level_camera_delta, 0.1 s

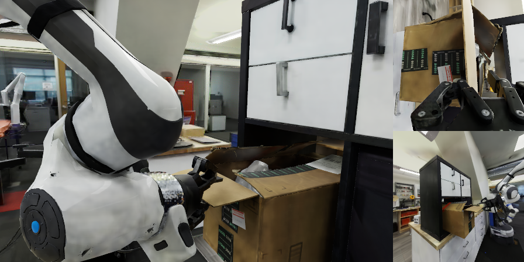R 39 201 491, 53 23 82, 24 -96 11, 43. Camera 475, 0 15 99, 100 -2 0

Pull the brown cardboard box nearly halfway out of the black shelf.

R474505470501499499541
